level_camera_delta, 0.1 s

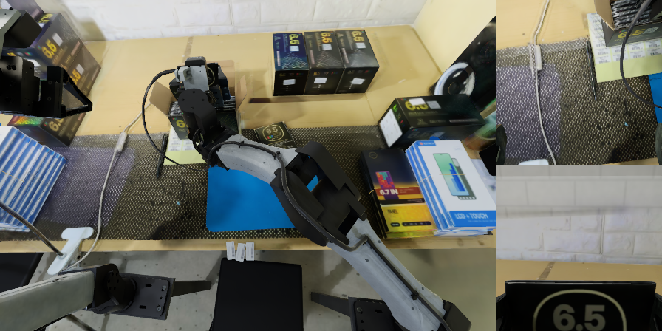R -141 376 476, -7 -10 99, 100 -1 6, 91. L -324 242 252, 4 88 48, 99 1 -11, 98. Camera 547, -5 88 47, 100 5 0

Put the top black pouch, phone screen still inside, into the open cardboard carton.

R497507498500499500487 L500500500
